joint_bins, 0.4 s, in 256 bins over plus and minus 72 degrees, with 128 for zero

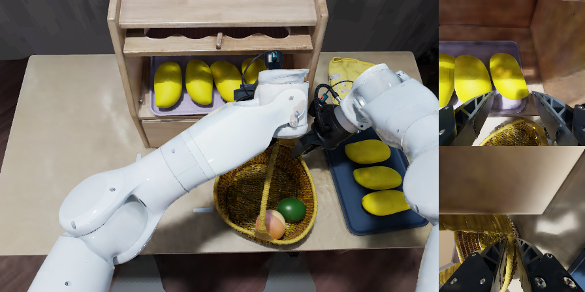R joints 2 -66 -67 -42 110 40 66, 475 -206 74, -19 55 -81, 39 -72 -58, 13. L joints 26 -95 -27 -66 -110 30 80, 571 -117 216, 60 -6 -80, -1 -100 6, 67. Camera 149 1 870, 41 -1 -91, -1 -100 1

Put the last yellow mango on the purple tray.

128 128 128 128 128 128 128 0 128 131 128 125 127 128 128 207
